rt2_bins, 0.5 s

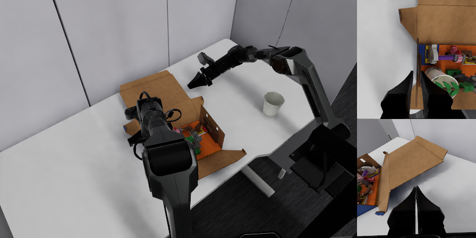R 534 -165 49, 31 81 -50, 81 -50 -30, 0. L 365 155 93, 17 -3 -98, -18 -98 0, 15. Camera -128 424 879, 51 -40 -76, -62 -79 0

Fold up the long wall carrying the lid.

0 128 128 128 128 128 128 255 128 129 128 128 128 129 255
